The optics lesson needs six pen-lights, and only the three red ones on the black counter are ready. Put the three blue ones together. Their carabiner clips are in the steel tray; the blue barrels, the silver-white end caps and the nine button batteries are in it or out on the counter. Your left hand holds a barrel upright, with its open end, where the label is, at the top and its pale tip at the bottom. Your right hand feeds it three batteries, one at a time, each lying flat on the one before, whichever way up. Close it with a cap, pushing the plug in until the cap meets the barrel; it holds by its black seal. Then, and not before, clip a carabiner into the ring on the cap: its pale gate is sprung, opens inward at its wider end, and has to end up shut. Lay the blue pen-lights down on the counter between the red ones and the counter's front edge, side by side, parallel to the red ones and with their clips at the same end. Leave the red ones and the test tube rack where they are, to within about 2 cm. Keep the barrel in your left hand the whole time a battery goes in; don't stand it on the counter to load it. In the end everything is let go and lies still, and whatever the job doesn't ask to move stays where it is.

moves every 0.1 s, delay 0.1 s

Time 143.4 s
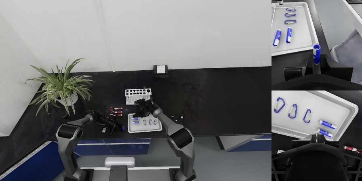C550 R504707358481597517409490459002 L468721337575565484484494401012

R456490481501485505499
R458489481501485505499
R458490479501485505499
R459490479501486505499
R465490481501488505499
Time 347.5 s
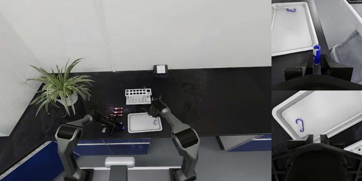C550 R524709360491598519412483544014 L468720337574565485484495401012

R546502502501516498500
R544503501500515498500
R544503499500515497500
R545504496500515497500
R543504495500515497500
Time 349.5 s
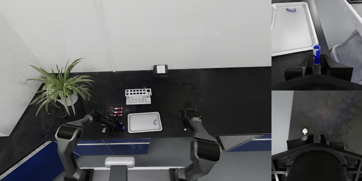C550 R582716344512598517470487595014 L468720337574565485484495401012

R510507494497503499500
R510508493496503499500
R509510492496503499500
R509510492496502499500
R509511492496502499500
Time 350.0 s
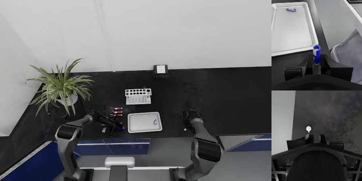C550 R584716343513598516475487596014 L468720337574565485484495401012

R507509494496501499500
R505508496496501499500
R504507497496500499500
R504507497496500499500
R504507497496499499500
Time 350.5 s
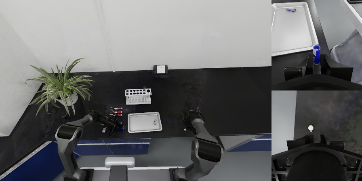C550 R586717342514598516477488596014 L468720337574565485484495401012

R504507497496499499500
R503506497497499499500
R502503498
hold
hold
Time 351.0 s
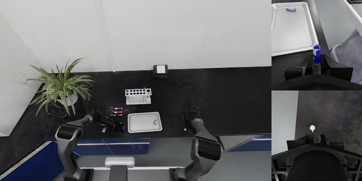C550 R586719341514598514476490597014 L468720337574565485484495401012

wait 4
R499503499497500501500
R499506497494500502500
R499510496494500502500
R498511496495500502500
R498510497496500502500
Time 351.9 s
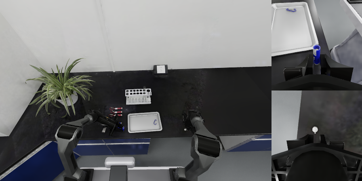C550 R587721340513599507476496597014 L468720337574565485484495401012

R498507498497500501500
R498506499
R498506500
R498508500
R498509500
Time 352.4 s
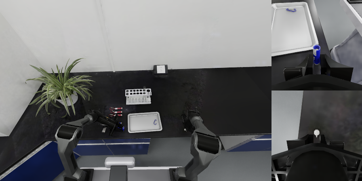C550 R586724339512599504476499597014 L468720337574565485484495401012

R498507499
R498504498
R498503498
R498502498
R498502498
R498502498
R498502498500500501486
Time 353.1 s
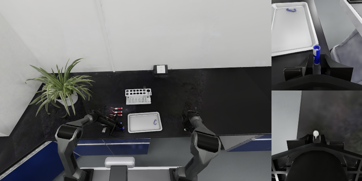C550 R586726339512599504476499597014 L468720337574565485484495401012

R498501498500500501486
hold
hold
hold
hold
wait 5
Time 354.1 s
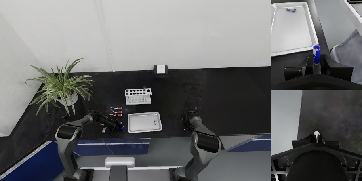C550 R586726339512599505476498597002 L468720337574565485484495401012

hold
R498489502503499499499
R497478504506498498499
R489473512508491498499
R481472520508485498499
R471477524506480498499
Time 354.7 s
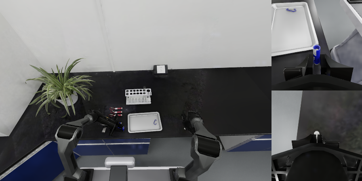C550 R585722340512599509474494596002 L468720337574565485484495401012

R467478528505478499499
R477482523505484499499
R476483523505483499499
R471483524504481499499
R477485521504485499499
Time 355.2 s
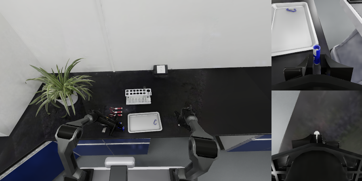C550 R573717346509598515449491585002 L468720337574565485484495401012

R473486521504484499499
R468487521504481500499
R475489518503485500499
R471489518503484500499
R465489519503482500499
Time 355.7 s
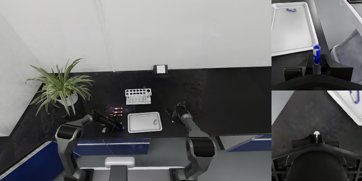C550 R562713351504598519430489571002 L468720337574565485484495401012

R472490517504485500499
R469490516504484500499
R464489516504481500499
R471489515504485500499
R467489514504484501499
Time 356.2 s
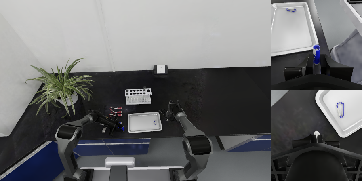C550 R552712354501598520417489555002 L468720337574565485484495401012

R462489514504482501499
R469490513504485501499
R465489511504484501499
R461488510504482501499
R468488510504485501499
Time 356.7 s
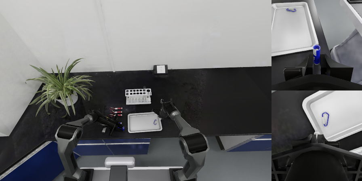C550 R539711357495598520406488533002 L468720337574565485484495401012

R464488508504484501499
R460488507504482502499
R467489507504485502499
R463488505505484502499
R459487504505482502499
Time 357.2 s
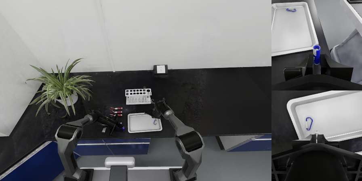C550 R526709357490598519401488510002 L468720337574565485484495401012

R465487505505485502499
R462487502505484502499
R458487500505482503499
R464487501504485503499
R461486499504484503499
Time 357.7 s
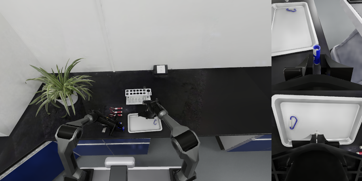C550 R513708355485597517402487487002 L468720337574565485484495401012

R457486497505483503499
R464486498505486503499
R461486496505484504499
R458485493505482504499
R463485495504485504499
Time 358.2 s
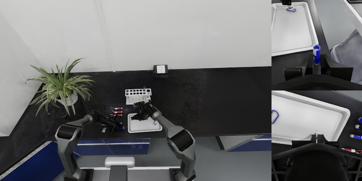C550 R500708352481597514407487466002 L468720337574565485484495401012

R460485492504484504499
R457485490504483505499
R463486492505485505499
R462486490505485505499
R462485489504485505499
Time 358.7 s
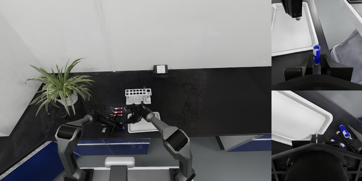C550 R488707347477597510418486445002 L468720337574565485484495401012

R467484492504488505499
R470485492504489505499
R472485492504490505499
R474485494504492505499
R477485495503493505499
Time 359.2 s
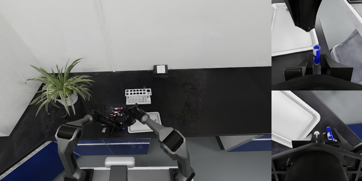C550 R478707342475596507428486432002 L468720337574565485484495401012

R479486497503495505499
R481487499503496505499
R481488499503497505499
R481487499503497505499
R481487499502497505499
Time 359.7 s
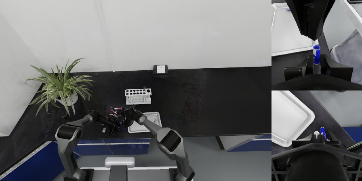C550 R475708340474596506432486428002 L468720337574565485484495401012

R482486500503497506499
R485486501503498506499
R487485502503499505499
R488484503503499505499
R488484503503500505499
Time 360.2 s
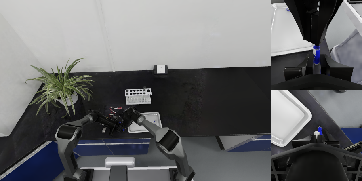C550 R473709339474596505435486426002 L468720337574565485484495401012

R489484502503500505499
R489484502503500505499
R491486502502500505499
R493488502502500504499
R495490502502500503499
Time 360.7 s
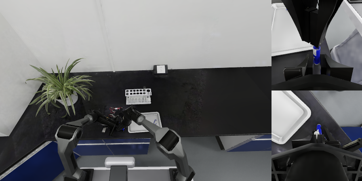C550 R471707340472596505435485425002 L468720337574565485485495401012

R498494501
R499497501
hold
hold
hold
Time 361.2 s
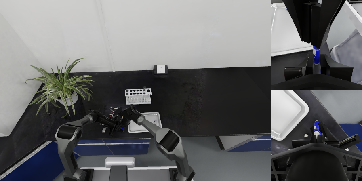C550 R470705340470595507436485425002 L468720337574565485485495401012

R501504500
R500507500499500499499
R500510499
R501510498498500498499
R501512498497500498499
R502515497497500497499
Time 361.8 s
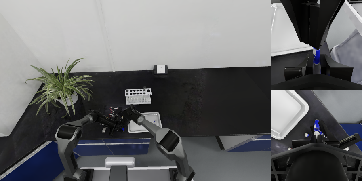C550 R469705340469595507436485425002 L468720337574565485485495401012

R501515498497500498499
R499514498
R500512498
R500511498
R501510497
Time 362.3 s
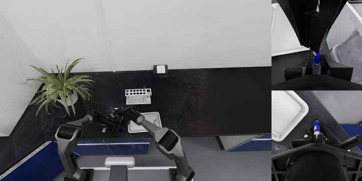C550 R469707340470595507435485425002 L468720337574565485485495401012

R501509497
R501509497
R501510497
R501508497
R501507498
R502507498
R502506498
R502506498
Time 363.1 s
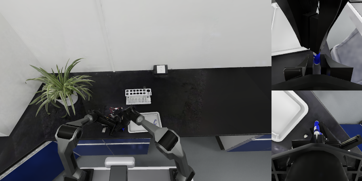C550 R469708340470595506435484425002 L468720337574566485484495401012

R502505498
R502505498
R502504498
R502504499
R502503499 L501498500
R501503499
R503501498
R505500497
R504500497
R504500498 L501498501
R503500498 L500498501
R503500498 L500498501
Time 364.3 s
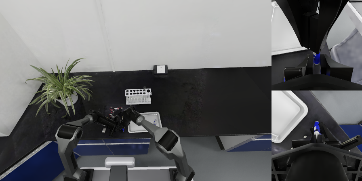C550 R469708340470595506435484425002 L468721337574566485484494401012

R503500498
R504500499
R503500498
R503500498
R503494499501500500499
R502488500501500501499
R502489500
R502490500
R502491500
R502491501
R501491501
R501491500
R501492501
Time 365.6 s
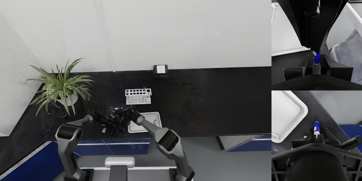C550 R469708339470595505436484425002 L468720337574565484484495401012

R500493501 L500502500
R499494501 L499504500
R499494501 L499505500
R499495501 L498505501
R499495501 L498504501
R499496501 L498504500
R499496501 L499504500
R499497501 L499504500
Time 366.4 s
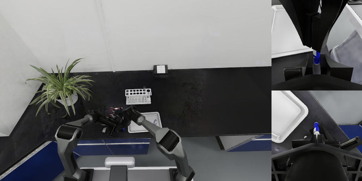C550 R470707339470595505435484425002 L469719337575565485484495401012

R498498502 L499503499
R498499502 L499503499
R499499502 L499502499
R499499502 L500502499
R499499502 L500502499
R499499501 L499502499
R499500501
hold
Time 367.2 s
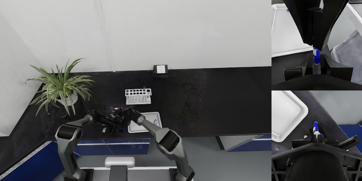C550 R470706339470595506436484425002 L469720337574565485484495401012

hold
R500501502
R500501503501500499499
R500501503
R501502502
R502504501
R502505500
R502505500
R501504500
R501504500
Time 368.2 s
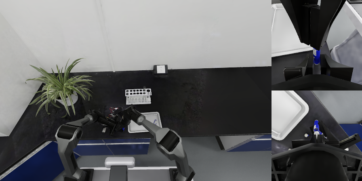C550 R469705340470595507436485425002 L468720337574565485484495401012

R501503500
hold
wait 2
R500503499
R500505498499500499499
R501507498498500498499
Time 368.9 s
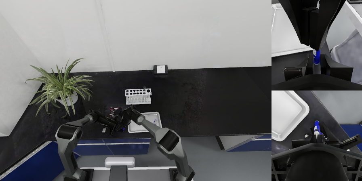C550 R470706340470595507435485425002 L468720337574565485484495401012

R501509498498500498499
R501507498
R501505499
R501503499
R501503499
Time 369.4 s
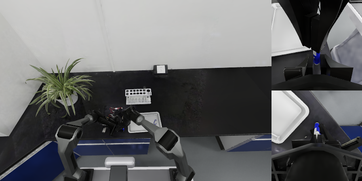C550 R469708340471596505435485425002 L468720337574565485484495401012

R501503499
R501503499
R501502499
R501502499
R501502499
R501502500
R501502500
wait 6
R500503500
R499505500500500501499
R498509500
R498511500
R498512500 L501498500
R497513500 L502497499
R497514500 L502497499
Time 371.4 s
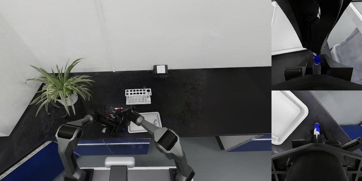C550 R469710340470595506435484426002 L468721337573566485485495401012

R498514500 L502496500
R498516499 L502496499
R498515499 L502496499
R498514499 L503496499
R499514499 L503495499
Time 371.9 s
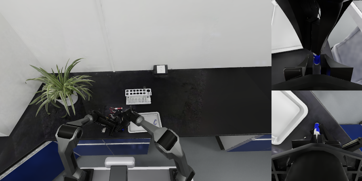C550 R468711340470595506435484426002 L467722338573567486485495401012

R499514499 L503496499
R499514499 L503496499
R499514499 L503496499
R499514499 L502496499
R499514499 L502496499
R500508499 L502497499
R502502499500500500499 L502497499
R502499499500500500514 L502497499
R503496499500500500511 L502497499
R503496500500500500520
R503496500500500500513 L499501503
